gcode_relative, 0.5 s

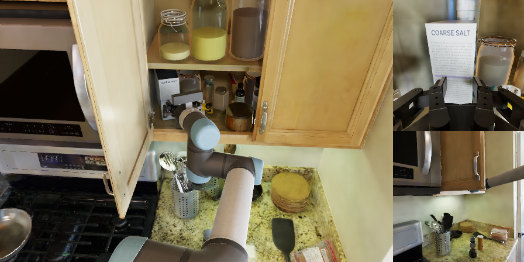R 799 142 594, 89 41 -21, 42 -91 0, 40. Camera -117 -5 1166, 80 7 -60, 8 -100 0

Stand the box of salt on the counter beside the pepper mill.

G91 G1 X0.2 Y-0.1 Z-0.9 A0.2 B0.0 C0.0 S85.0
